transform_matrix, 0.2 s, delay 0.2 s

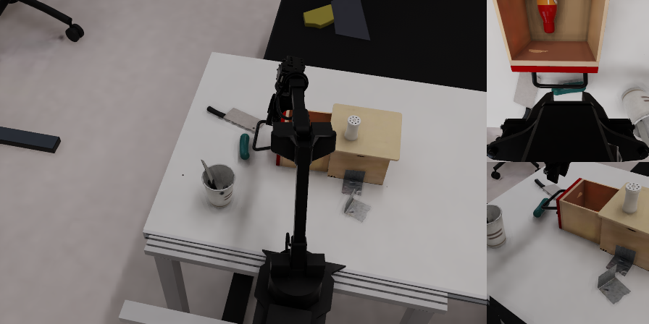R 361 112 137, 0 23 -97, -100 -5 -1, 32. Camera -529 -17 1118, 60 13 -79, 21 -98 -1
matrix: 0.051 -0.999 0.000 0.361 -0.971 -0.050 0.232 0.112 -0.232 -0.012 -0.973 0.137; gripper: 0.032

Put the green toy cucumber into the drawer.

matrix: 0.345 -0.928 -0.141 0.365 -0.914 -0.366 0.173 0.142 -0.212 0.069 -0.975 0.124
